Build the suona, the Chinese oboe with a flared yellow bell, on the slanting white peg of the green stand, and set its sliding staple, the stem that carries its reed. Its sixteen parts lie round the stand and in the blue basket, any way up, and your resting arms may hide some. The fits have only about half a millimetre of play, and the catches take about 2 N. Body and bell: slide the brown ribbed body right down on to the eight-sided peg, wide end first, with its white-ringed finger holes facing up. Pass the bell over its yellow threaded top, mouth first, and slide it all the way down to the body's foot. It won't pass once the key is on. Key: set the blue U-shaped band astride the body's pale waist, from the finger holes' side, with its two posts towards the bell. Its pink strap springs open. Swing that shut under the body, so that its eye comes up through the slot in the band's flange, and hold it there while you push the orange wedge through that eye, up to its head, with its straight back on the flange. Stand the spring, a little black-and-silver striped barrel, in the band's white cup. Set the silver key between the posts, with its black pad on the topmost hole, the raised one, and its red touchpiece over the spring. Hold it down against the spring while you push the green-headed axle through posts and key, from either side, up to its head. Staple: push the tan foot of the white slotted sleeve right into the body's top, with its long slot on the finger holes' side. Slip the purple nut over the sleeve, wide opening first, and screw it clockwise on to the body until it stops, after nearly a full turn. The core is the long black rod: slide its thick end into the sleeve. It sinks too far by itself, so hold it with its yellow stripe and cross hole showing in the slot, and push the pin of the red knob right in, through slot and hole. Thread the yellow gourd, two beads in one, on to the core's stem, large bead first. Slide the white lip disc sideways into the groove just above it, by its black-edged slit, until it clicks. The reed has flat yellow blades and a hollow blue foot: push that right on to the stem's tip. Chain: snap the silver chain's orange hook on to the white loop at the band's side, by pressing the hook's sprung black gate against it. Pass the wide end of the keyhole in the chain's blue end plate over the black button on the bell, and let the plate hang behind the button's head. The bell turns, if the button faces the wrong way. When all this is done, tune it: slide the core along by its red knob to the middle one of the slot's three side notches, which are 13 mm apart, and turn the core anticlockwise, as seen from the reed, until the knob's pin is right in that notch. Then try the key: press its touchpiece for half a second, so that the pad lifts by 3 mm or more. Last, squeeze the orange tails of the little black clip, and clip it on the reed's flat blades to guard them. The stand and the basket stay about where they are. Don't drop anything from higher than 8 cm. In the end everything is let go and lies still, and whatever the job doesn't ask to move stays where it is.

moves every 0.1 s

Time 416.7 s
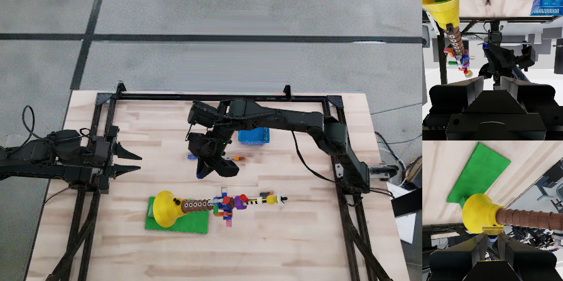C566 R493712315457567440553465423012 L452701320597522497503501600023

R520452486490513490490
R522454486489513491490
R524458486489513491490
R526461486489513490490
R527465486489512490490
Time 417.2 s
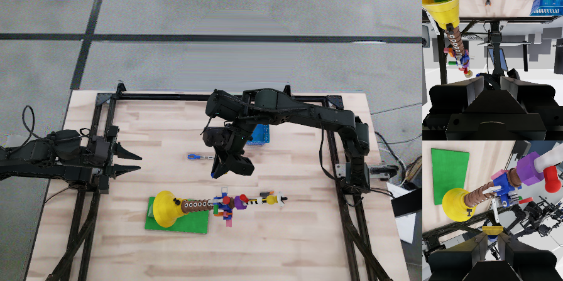C566 R505690308454564439527444421012 L452701320597522497503501600023

R528468487489513490490
R528472486488512490490
R529474486488512490490
R529479488488512490490
R530481488488512490490
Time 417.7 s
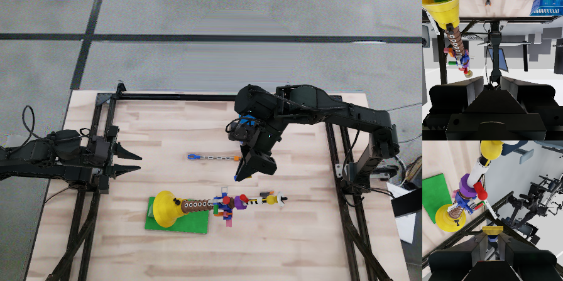C566 R519677301451560437499427431012 L452701320597522497503501600023

R529486489488512490490
R529489489488511490490
R529494490488511490490
R529497490488511489490
R529500491487510490490
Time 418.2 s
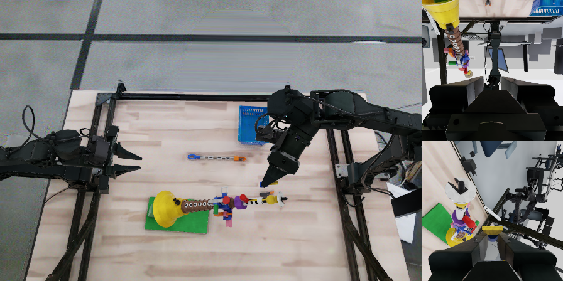C566 R534672296448556435473418450012 L452701320597522497503501600023

R529502492487510490490
R528505492487510489490
R528505491487510489490
R527507492487509490490
R523507494489508491490
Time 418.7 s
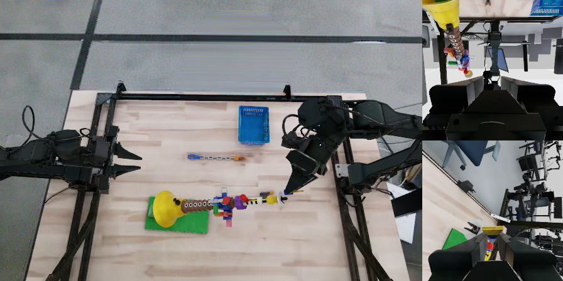C566 R548674292446551433451416475012 L452701320597522497503501600023

R514505496493505495490
R511504497495504496490
R511504497495504496490
R510504497495503496490
R503504499497502498490
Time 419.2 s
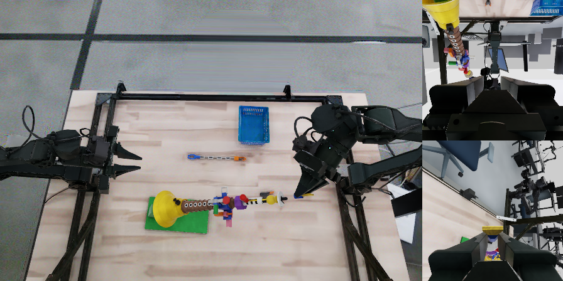C566 R553676290445549432443419487012 L452701320597522497503501600023

R498505499498501499490
R498503499
R498503500
R497502500
R496502500
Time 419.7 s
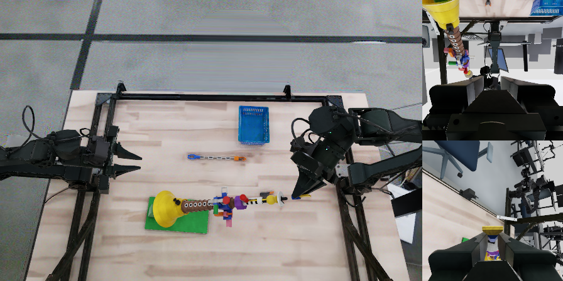C566 R552678290445549432443419488012 L452701320597522497503501600023

R496503500
R496502500
R496502500
R498501500
hold
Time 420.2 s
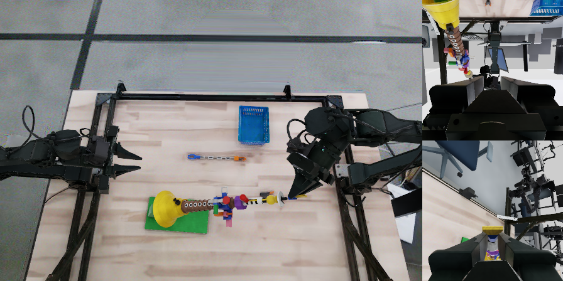C566 R550679290445549432443419488012 L452701320597522497503501600023

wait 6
R500501500
R500501499500499500490
hold
R499500499
R500500499500499500490
R499500499
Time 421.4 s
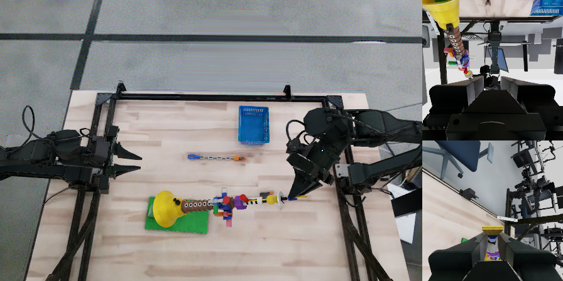C566 R550680290446548431443419488012 L452701320597522497503501600023

hold
R498501500
R498501500
R498502500
R497502500
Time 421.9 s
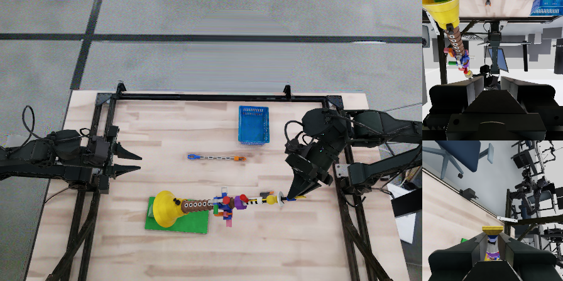C566 R550680290446548431443419487012 L452701320597522497503501600023

R496502500
R497502500
R498502500
hold
hold
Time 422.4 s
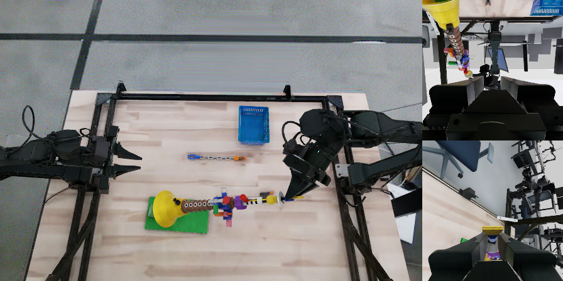C566 R549681290446548431443419487012 L452701320597522497503501600023

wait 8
R499500500
R498501500
R497502500
R497502500
R497501501
R497502501
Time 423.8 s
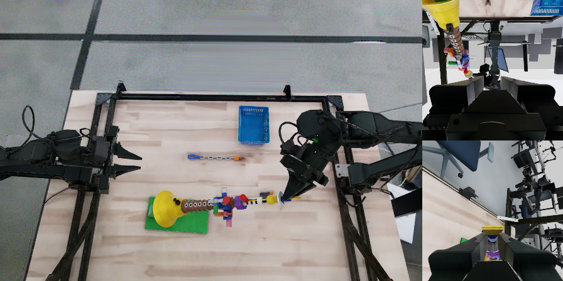C566 R547682290446549431443419488012 L452701320597522497503501600023

R497502500
R498502499
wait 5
R500500500
R499500501
hold
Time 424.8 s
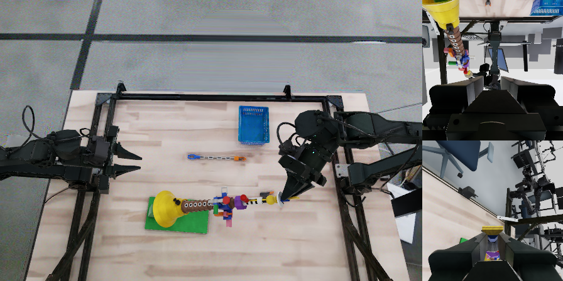C566 R546682290446548431443419488012 L452701320597522497503501600023

hold
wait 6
R500501500500499500514
R500501500500499501512
R500500500500500501510
hold
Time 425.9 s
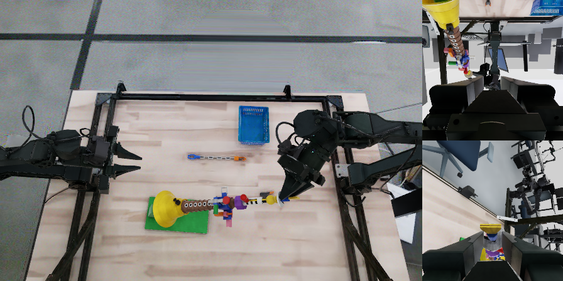C566 R546683290446548431444418487023 L452701320597522497503501600023

hold
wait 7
R505495507
R511491514
R514488517
R514489516
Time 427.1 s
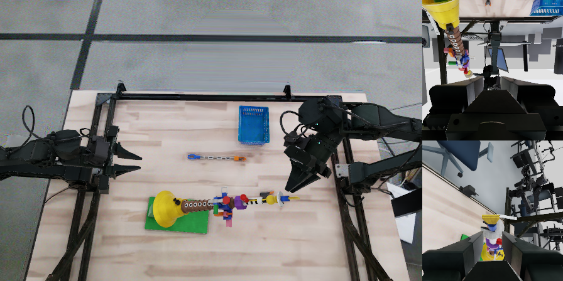C566 R549680294446548431443418488023 L452701320597522497503501600023

R509495512505500503500
R505502508509500505500
R504506506513499507500
R504508508514499508500
R505509508515500509500
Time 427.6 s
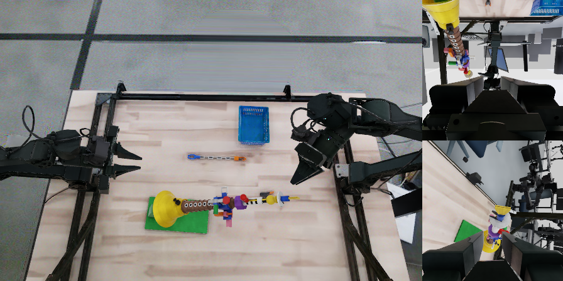C566 R553681300441554440452417472023 L452701320597522497503501600023

R505509509516500510500
R504508509517500510500
R504509509516499510500
R505509509516499510500
R505509509516500510500
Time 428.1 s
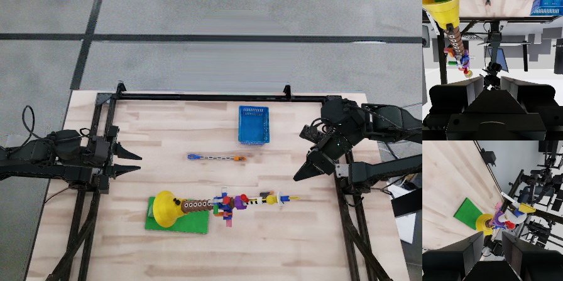C566 R555686305432558455467421449023 L452701320597522497503501600023

R504509509516500509500
R503510509516500509500
R503511509516499509500
R503511509516500508500
R504510510516500508500
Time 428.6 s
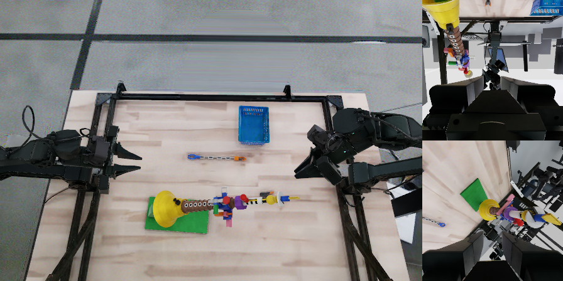C566 R557691309424557470478434428023 L452701320597522497503501600023

R504508509517500509500
R504508509517499510500
R504509509516499510500
R505508509516499510500
R505508508516499509500
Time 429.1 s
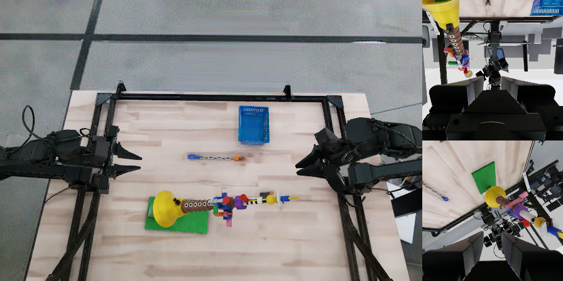C566 R559695314415550484489454412023 L452701320597522497503501600023

R505508509516500509500
R505508509516500510500
R505508509516500510500
R505508509517499510500
R505507508515499508500
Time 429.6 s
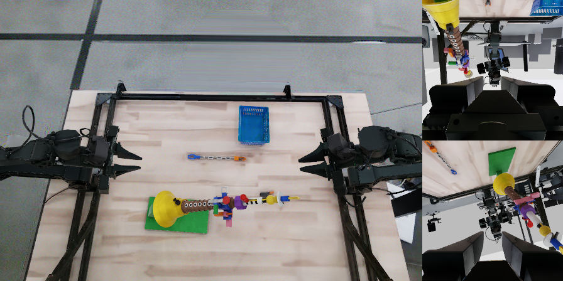C566 R562698319407538495496477403023 L452701320597522497503501600023

R505506507513500507500
R503505505510500506500
R501503503506500504500
R501502502504500503500
R502502502505499503500
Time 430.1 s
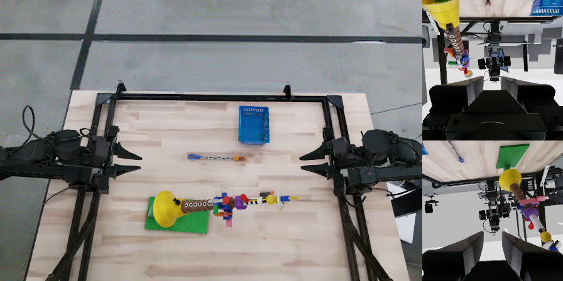C566 R563700322404529500497492400023 L452701320597522497503501600023

R502503503506499503500
R502503504507500504500
R502503502506500504500
R501502502504500502500
hold
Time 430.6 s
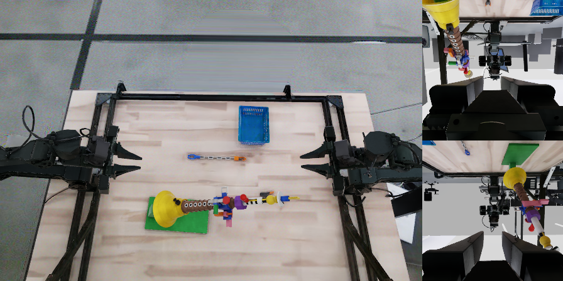C566 R564701323403524503497501400023 L452701320597522497503501600023

hold
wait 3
L501500500
L503500500500500502500
L507498501500499503500
L511496502501499503500
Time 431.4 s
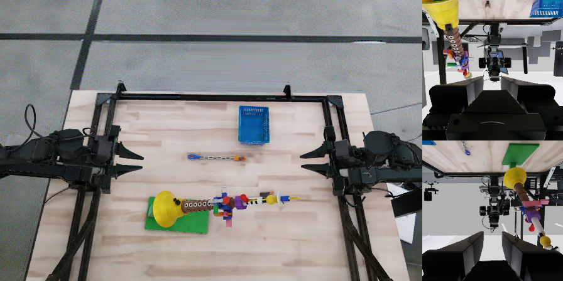C566 R564701323403524503498501400023 L453701320597524497503501600023

L515497503501500504500
L519496504501500504500
L523497504501500505500
L527498505502500506500
L532501507502500507500
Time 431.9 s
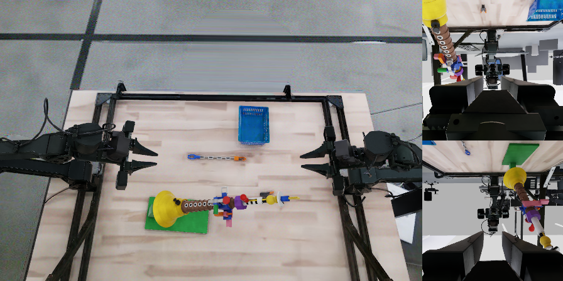C566 R564701323403524503498501400023 L465699323594534499502498600023

L536504508501500508500
L539507510501500508500
L542513512501500508500
L544518513500500508500
L545522515500500508500
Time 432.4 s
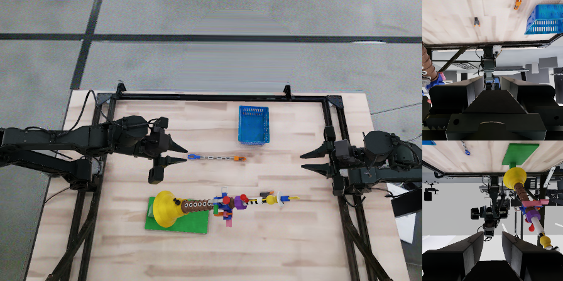C566 R564701323403524503498501400023 L485707328588548499502498600023

L544527517500500508500
L543532518500500508500
L541537519499500508500
L539540519499500508500
L535543519499501507500
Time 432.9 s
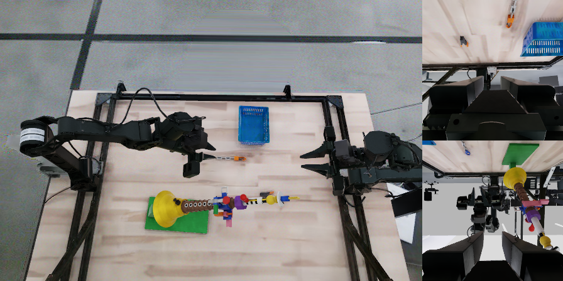C566 R564701323403524503498501400023 L506725337580560499502499600023

L530545519499501506500
L526545517499500506500
L521543516499500506500
L517540513499501505500
L513535511499500504500
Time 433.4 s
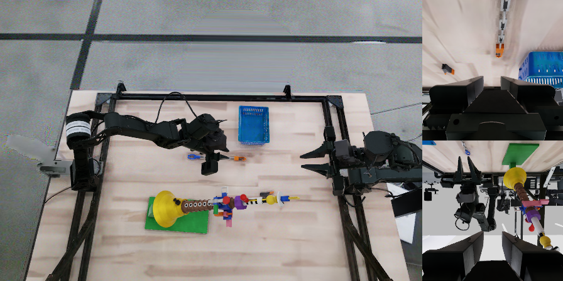C566 R564701323403524503498501400023 L516745344574567497503501600023

L510529509499500503500
L507521506
L504512504
L501505502
hold
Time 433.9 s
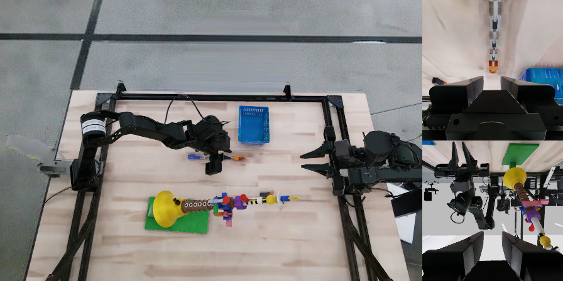C566 R564701323403524503498501400023 L519754347572569496503502600023

hold
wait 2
L503503500500500501500
L506506500
L507506500
L506506501
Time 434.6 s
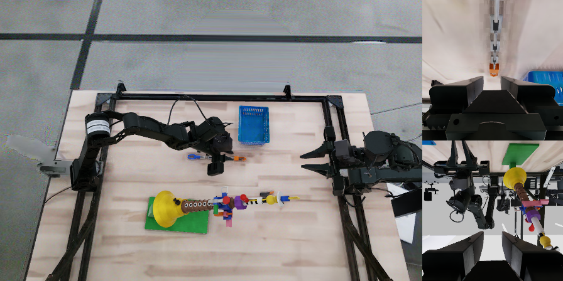C566 R564701323403524503498501400023 L520756347572570496504502600023

L505505501499500501500
L504504500
L505503500
L505503500
L503504500
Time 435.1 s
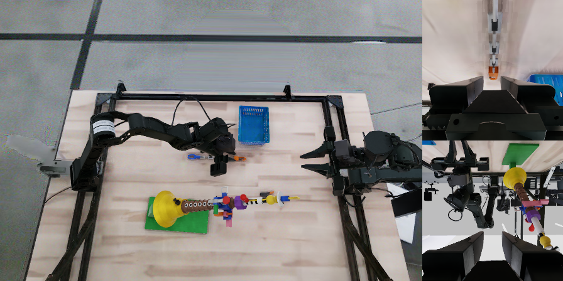C566 R564701323403524503498501400023 L523758347571570495504503600023

L503503500
L503502501
L503502501
L502502500
L502502501
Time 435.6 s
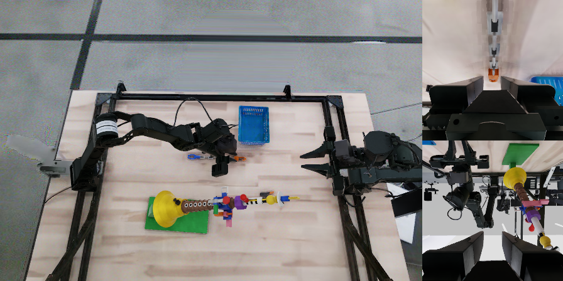C566 R564701323403524503498501400023 L524760347571570495504503600023

L503502500
L503502500
L503502500
L503503501
L503502501
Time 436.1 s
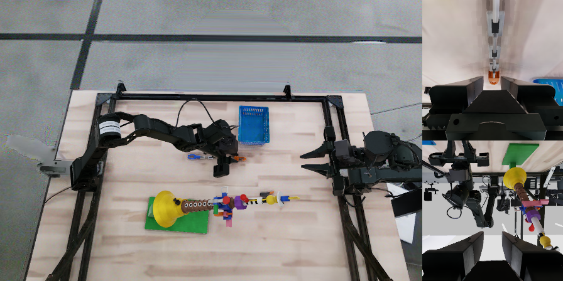C566 R564701323403524503498501400023 L525761347571570495504503600023

L503502501
L502501501
hold
hold
hold
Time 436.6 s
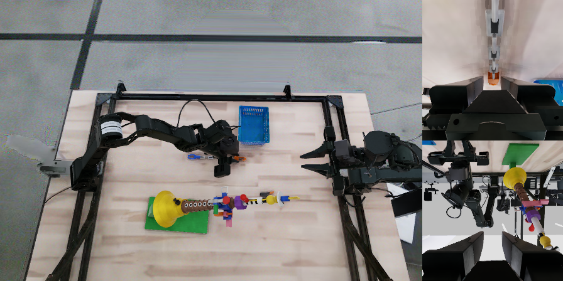C566 R564701323403524503498501400023 L526762347571570495504503600023

L500500500500500500476
L500500500500500500476
L500499500500500500487
L500500500500500500487
L500500500500500500487
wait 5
L500494500
L499488500
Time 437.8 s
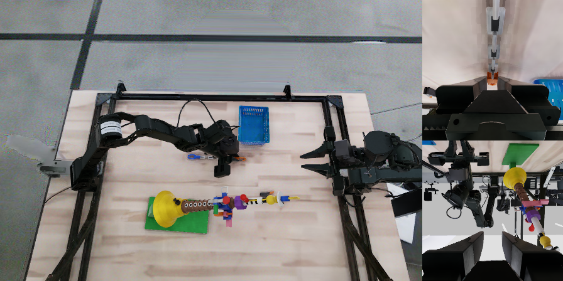C566 R564701323403524503498501400023 L526760347571570495504503600014

L499484500
L499484500
L499485501
L498486501
L496486501
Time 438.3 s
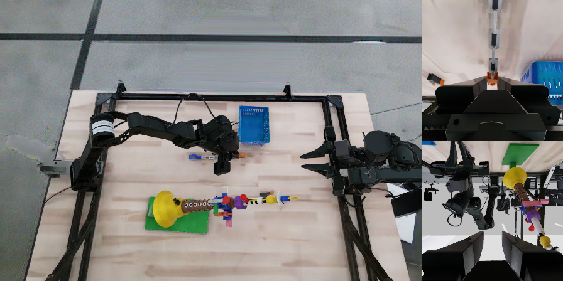C566 R564701323403524503498501400023 L525753347571570495504503600014

L494487500
L493486500
L492487501
L492487501
L493489500
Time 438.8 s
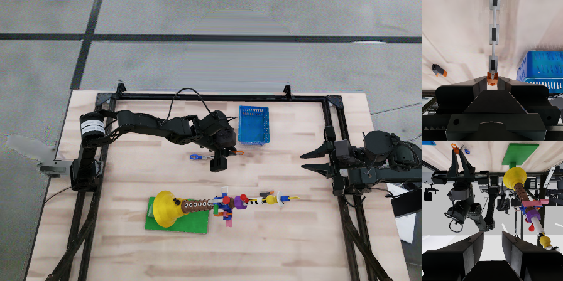C566 R564701323403524503498501400023 L522747347571570496503503600014

L493488500
L493486500
L493487500
L493487500
L492487500
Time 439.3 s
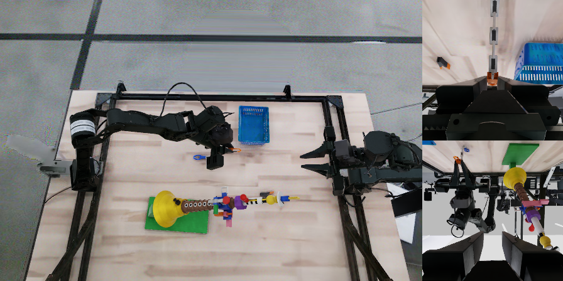C566 R564701323403524503498501400023 L519740347571570496503503600014

L493488501
L493489500
L493487500
L492486500
L493486500
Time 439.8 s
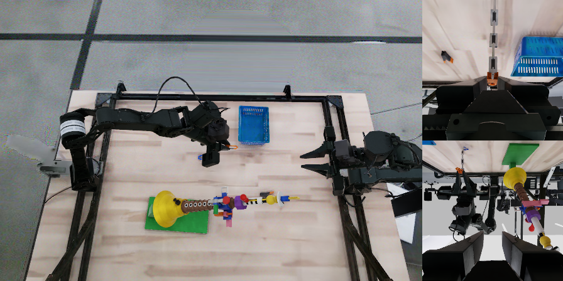C566 R564701323403524503498501400023 L516734347571570495503503600014

L493486500
L493487500
L493487501
L493486500
L493485501
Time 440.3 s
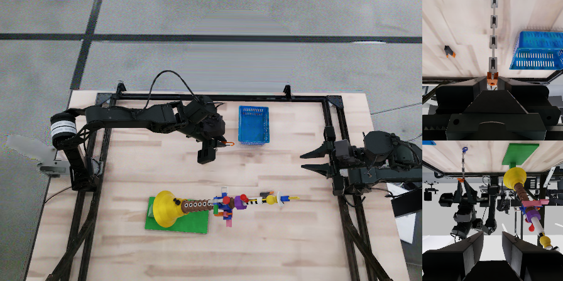C566 R564701323403524503498501400023 L512727347571570496503503600014

L493486500
L493487500
L494487500
L494487501
L493486500
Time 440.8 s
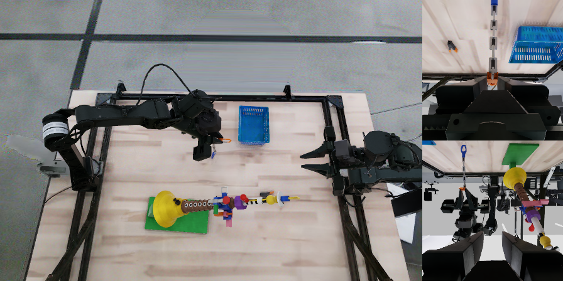C566 R564701323403524503498501400023 L509721347571570495503503600014

L493485500
L494485500
L493487500
L494488500
L498488498498499499490
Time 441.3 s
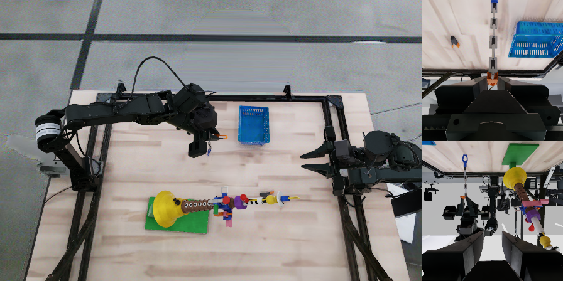C566 R564701323403524503498501400023 L506714348571570495503503600014

L502486495495499498490
L503485493493498497490
L502488495495498498490
L504495492492498498490
L506497488488498496490
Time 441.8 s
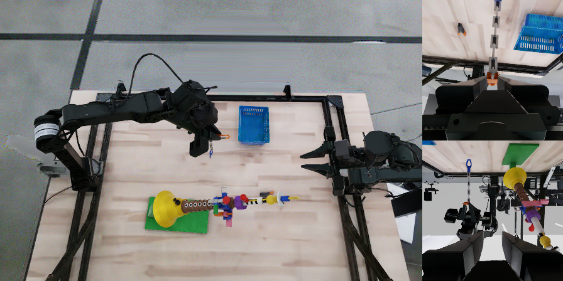C566 R564701323403524503498501400023 L508709344574566490500514599014

L505499488488498496490
L505500488488498497490
L505499487487498497490
L504499488488498497490
L503500488487498497490
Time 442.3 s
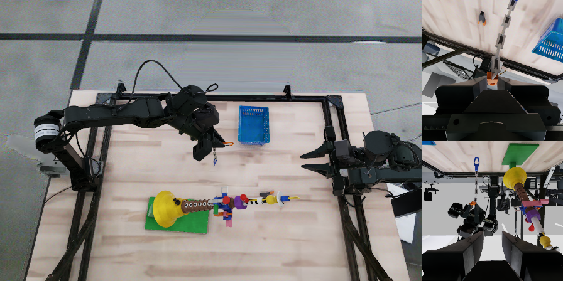C566 R564701323403524503498501400023 L511709338578559480497535593014

L503500486486498497490
L502501488488499498490
L502500488488499499490
L502499486486500498490
L501500488487500499490
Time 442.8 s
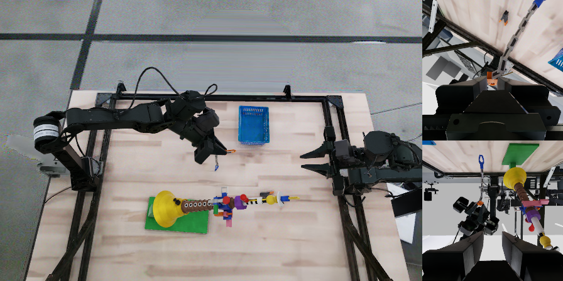C566 R564701323403524503498501400023 L512708332580551470496556583014

L500500488488500499490
L499500486487500500490
L499501487487500500490
L499500487487500500490
L498501486486501500490
